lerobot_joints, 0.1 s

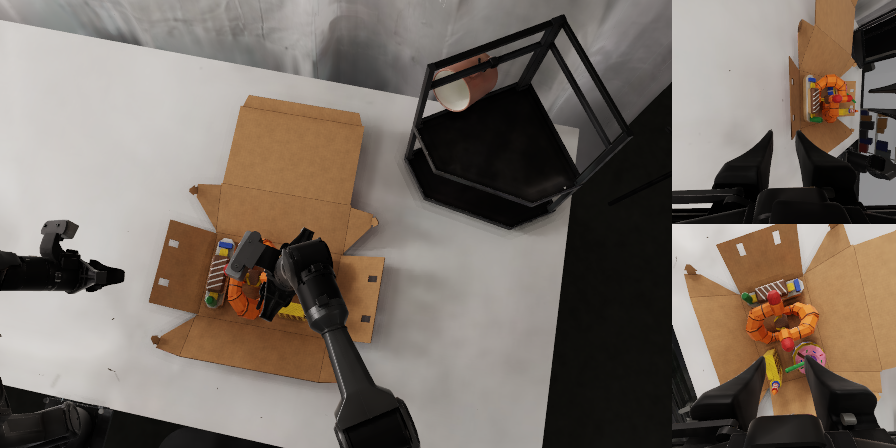R joints 37 108 -94 13 68 -48, 325 -19 141, 3 27 -96, 98 -21 -2, 51. L joints 28 90 -44 -49 64 55, 273 282 104, 27 -60 -75, -2 -79 62, 31. Camera 122 -165 1272, 27 6 -96, 21 -98 0
{"right_j1.pos": 37.0, "right_j2.pos": 108.3, "right_j3.pos": -93.6, "right_j4.pos": 13.4, "right_j5.pos": 68.2, "right_j6.pos": -47.5, "right_grip.pos": 51, "left_j1.pos": 28.2, "left_j2.pos": 90.3, "left_j3.pos": -43.7, "left_j4.pos": -49.4, "left_j5.pos": 64.1, "left_j6.pos": 54.7, "left_grip.pos": 31}

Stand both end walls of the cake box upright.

{"right_j1.pos": 29.3, "right_j2.pos": 105.7, "right_j3.pos": -91.0, "right_j4.pos": 19.4, "right_j5.pos": 68.8, "right_j6.pos": -49.4, "right_grip.pos": 30, "left_j1.pos": 30.2, "left_j2.pos": 95.9, "left_j3.pos": -40.7, "left_j4.pos": -54.8, "left_j5.pos": 67.4, "left_j6.pos": 60.7, "left_grip.pos": 30}
